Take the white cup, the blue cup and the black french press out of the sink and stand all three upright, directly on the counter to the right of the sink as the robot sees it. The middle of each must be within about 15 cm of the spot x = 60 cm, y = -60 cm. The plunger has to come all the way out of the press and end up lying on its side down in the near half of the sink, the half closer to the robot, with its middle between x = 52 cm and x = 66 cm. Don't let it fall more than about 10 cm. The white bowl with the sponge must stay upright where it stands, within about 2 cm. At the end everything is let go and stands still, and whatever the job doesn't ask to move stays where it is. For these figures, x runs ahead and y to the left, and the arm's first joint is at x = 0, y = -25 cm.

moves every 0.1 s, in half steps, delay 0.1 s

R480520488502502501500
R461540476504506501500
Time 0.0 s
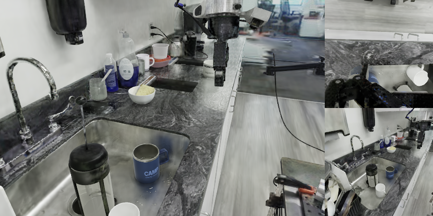C527 R537561392502598479471480406089e632461343

R449552467503508503500
R439562460505510504466
R435566457507514504466
R433566458507516504470
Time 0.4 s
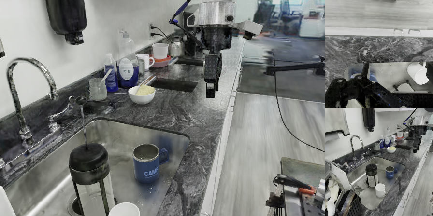C527 R529569388500598482468483407075e627461343

R432566456507518504470
R431564457507518506480
R431564457509518507490
R433566458509518505500
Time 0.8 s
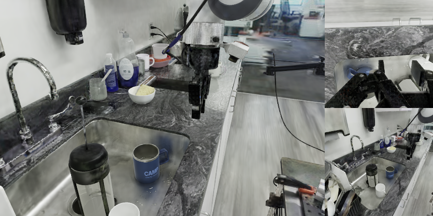C527 R521577382497599486462486408046e621461344

R433566458509518505500
R433566458509518505500
R432566460509518505500
R432568462510518503500
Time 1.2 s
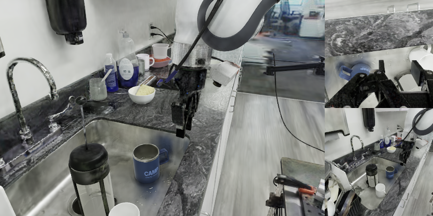C527 R510588375494599492454490412045e612463345

R433566464510518503500
R431566466512518501500
R426566467512518501500
R424566468512518501500
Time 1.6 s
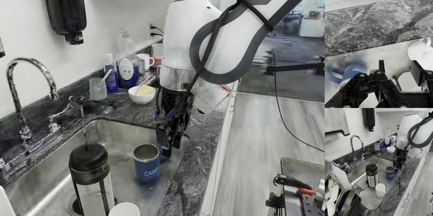C527 R503598369492600498447494415045e601465346

R422568467510518503500
R422568467510516503500
R423568470510516501500
R440550479508512500500
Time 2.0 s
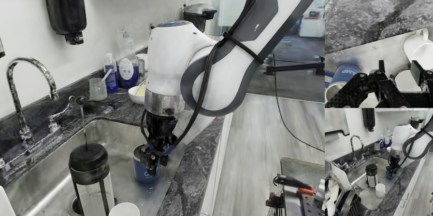C527 R494607363491600503441497420045e591469346

R444544484508510502500
R451538490506508502500
R454534493506506502500
R458532494506506502500
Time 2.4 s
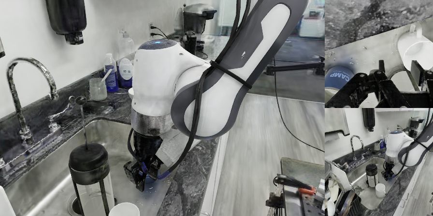C527 R488614359491600505437498422045e582474345

R462528495506504502500
R468524497506504502500
R471520500
R477514502
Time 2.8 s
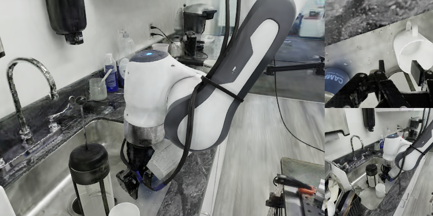C527 R485618357491599506436499423045e578477344

R477512502
R477512502
R477512502
R479512502
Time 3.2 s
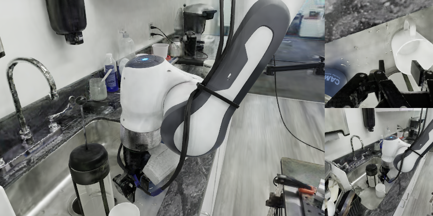C527 R483619356491599506436499423045e576478344

R482508503
R486506504
R488502507
R488500507
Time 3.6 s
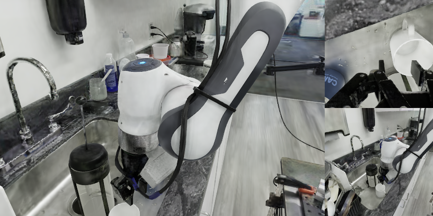C527 R482621356491599506436499423045e575479344

R488500507
R488500505
R491500504
R493502502
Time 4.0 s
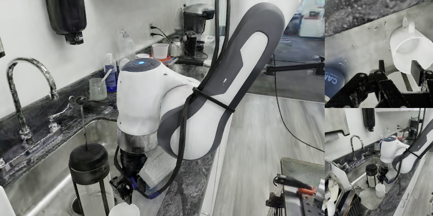C527 R481620356491599508436500423045e575479344

hold
hold
hold
hold
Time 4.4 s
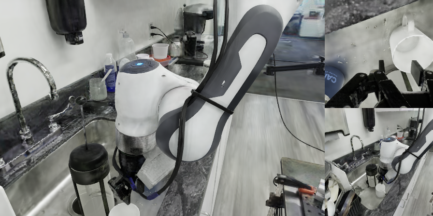C527 R480621357491599508436500423045e574480343

hold
R500528500
R500558500
R499570502
R499576502
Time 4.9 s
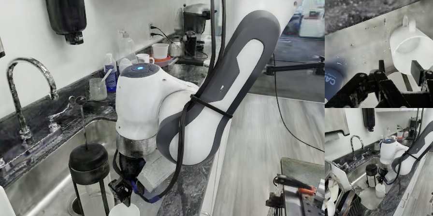C527 R481625357491599508436500423045e571482344

R496570501
R494558500500500500460
R494548500500500500460
R494530500500500500460
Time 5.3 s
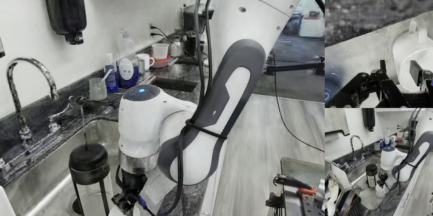C527 R481635357491599508436500423032e566487344

R496516501500500500469
R496504501500500500479
R496498501500500500489
R498498499500500500494
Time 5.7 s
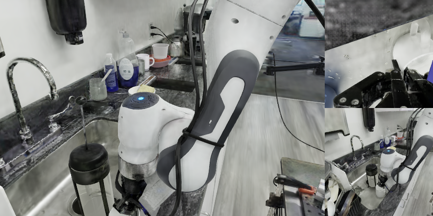C527 R481638357491599508436500423007e564489344

R498498499500500500494
R498498499500500500494
hold
R500470508
R502442513
R510410536
R522382554
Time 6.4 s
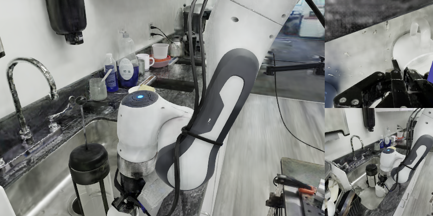C527 R479635358490599509435500424007e566487344

R533374574
R544378585
R554396588
R557412583495498496494
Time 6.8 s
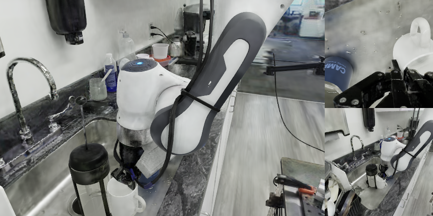C527 R480619371490599510435501424007e574481347

R558426575495496496494
R553434569494496498494
R550436564494496498494
R550438566494496498494
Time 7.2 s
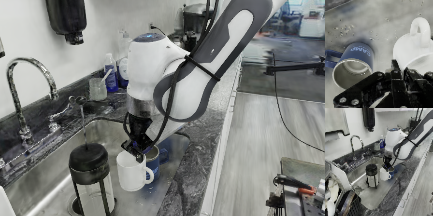C527 R484611385490599511435502424007e580476351

R549440568494494498494
R547440568494494498494
R547442569494494498494
R544442571494494500494
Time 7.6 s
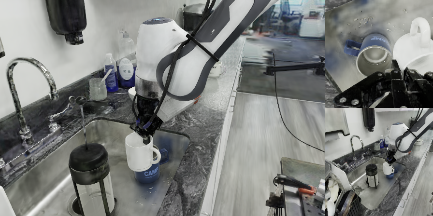C527 R489604397491599511435502424007e585473354

R540444570494494500494
R537444573494494500494
R535446574494494500494
R533448574494496500494
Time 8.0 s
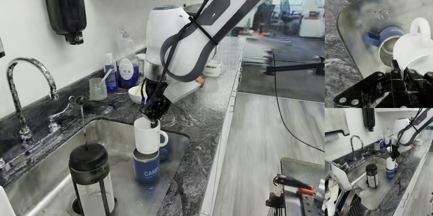C527 R494598410491599511436502423007e589472356

R532450576494494500494
R531452575494494500494
R531452575494494500494
R531454575494494500494
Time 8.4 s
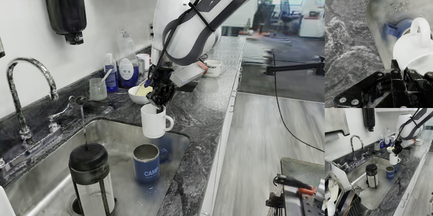C527 R498593424492599511436503423007e591472359

R528456577493494502494
R526458576493494502494
R525462580493494502494
R525466582493494502494
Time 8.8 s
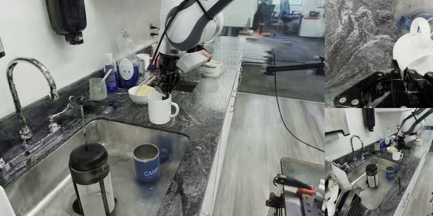C527 R503588436491599510437503422007e592472362

R522472583494494500494
R520476585494494500494
R517478586493494502494
R517480588493494502494
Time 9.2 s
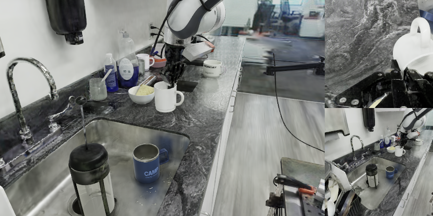C527 R508584450492599510437503422007e592473366

R516482590493494502494
R517484592493494502494
R515484592493492502494
R514488591493492502494
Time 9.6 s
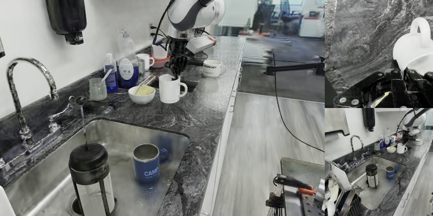C527 R512582464492599510438503422007e590476371

R513490593495492505494
R513494593495494505494
R512498595495494505494
R512502595493494504494
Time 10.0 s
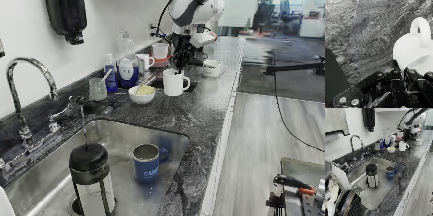C527 R516581477492599510439503421007e588481378

R510504596493494504494
R508514596495494505494
R508522596495494505494
R506528595495494505494
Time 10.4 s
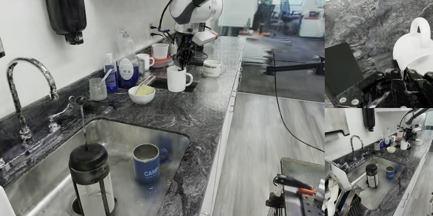C527 R519583491493599510439503421007e586489386

R501542577495494505494
R497550562494494507494
R492552541494494507494
R489546530494496507494
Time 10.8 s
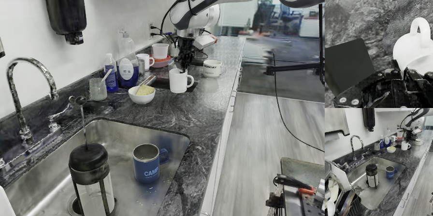C527 R521591501494599509440504420007e584497392

R488524520496496507494
R488516513495496509494
R489512509495496509494
R491512508497496510494
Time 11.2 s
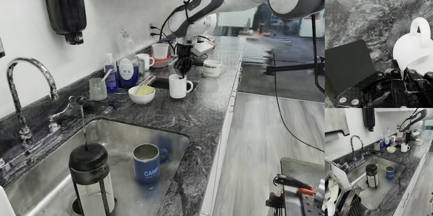C527 R521596502495599509440504420007e582502395

R494514507497496510494
R494510507497496510494
R494512507497496510494
R492512506497496510494
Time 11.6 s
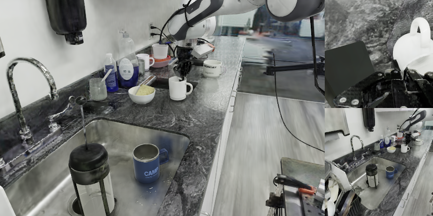C527 R521599502495600508440504420007e582503396

R492514506497496510494
R492514506497496510494
R492514506497496510494
R492514506497498510494
R494514507497498510494
R496512505498498508494
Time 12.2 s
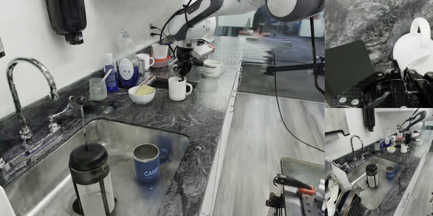C527 R520599503493599508440502420007e582503396

R497510503498498506494
R498510501
R498508499
R498508499
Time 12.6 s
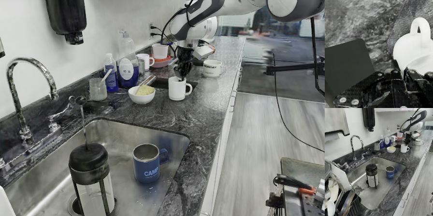C527 R520599504491599508441501419007e583503397

R499508498
R499508498
R501504498498500499536
R502498499498500499536
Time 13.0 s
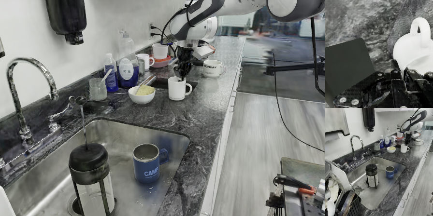C527 R520600504490599508441500419009e583503397

R502498499498500499533
R502490501500500500524
R501484502500500500514
R501480502499500502505
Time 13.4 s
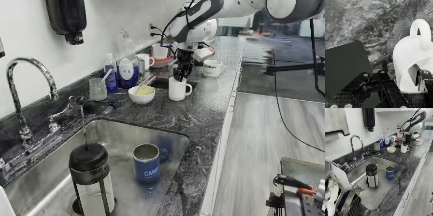C527 R520602503491599507441500419043e583504397

R500442500
R501404498
R495386480
R495380459
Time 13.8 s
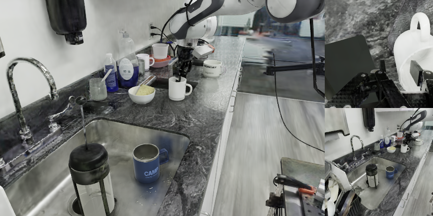C527 R519595505489599508441500419043e583502396

R489408428
R481438405497502495500
R480466388496504493500
R483484379496506493500
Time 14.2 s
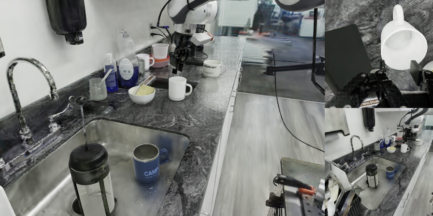C527 R513584497487599507443498418043e584496392

R488488382500506494500
R494488388502508494500
R499490387502508492500
R499492387502508492500
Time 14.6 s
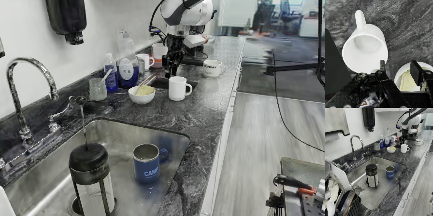C527 R506585483488599506442498419043e583490384

R498494389502506494500
R498502391502506494500
R499510394502506494500
R499514396502508494500
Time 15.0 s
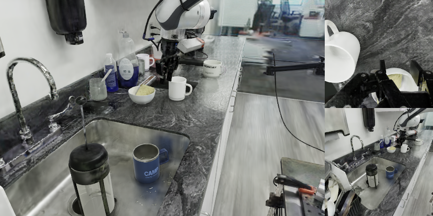C527 R501587469488599506441498419043e582485378

R497522399504508495500
R497526401503506497500
R498530404503506497500
R500532406503506497500
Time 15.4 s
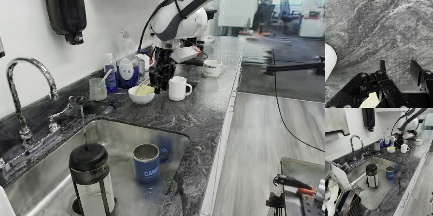C527 R496593456489599506440498420043e581483373

R499532408504506495500
R497532408504506495500
R495528407503506497500
R493528407503506497500
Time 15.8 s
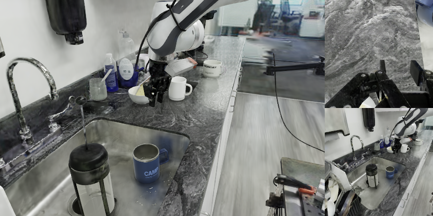C527 R491600444489599506439498421043e579483369

R495526409503506497500
R493524409503506497500
R493524409503506497500
R490524410503506497500
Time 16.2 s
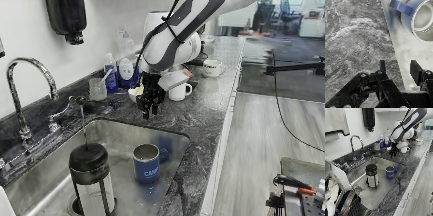C527 R486606431489599506438498422043e577483366

R490524412503504497500
R487526413503504497500
R487526415503504497500
R496518441505504497500
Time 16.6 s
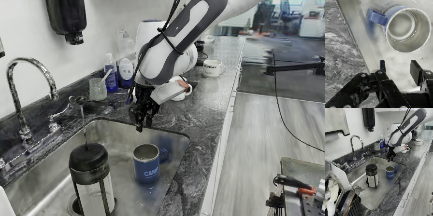C527 R482610417489599506437498422043e575483362

R498516448505504497500
R501514454505504497500
R501512454503504497500
R502510457503504497500
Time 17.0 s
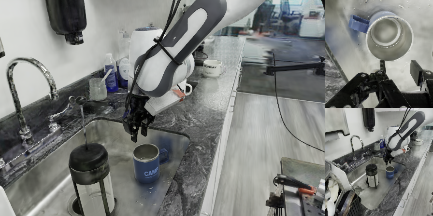C527 R479614410489599506437498422043e572484359

R502508463503504497500
R504506470505504497500
R509504477505504497500
R510502480505502497500
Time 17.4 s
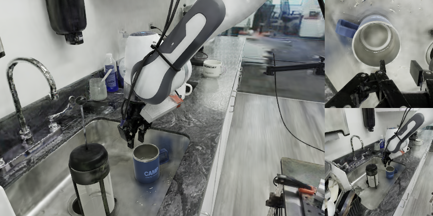C527 R477616405490599506437498423043e571485358

R511502482
R509502482
R510502480
R511502482503504497500
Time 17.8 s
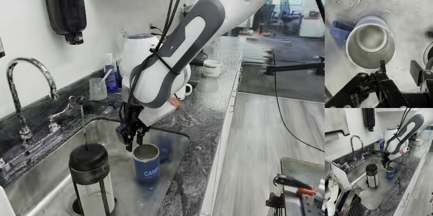C527 R476617403490599506437498422043e570485357

R512500487
R514496494
R514494496
R513494498
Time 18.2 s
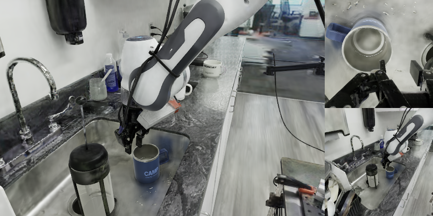C527 R476617402490599506437498423043e570486357

R513494498
R514494496
R514494496
R513492498
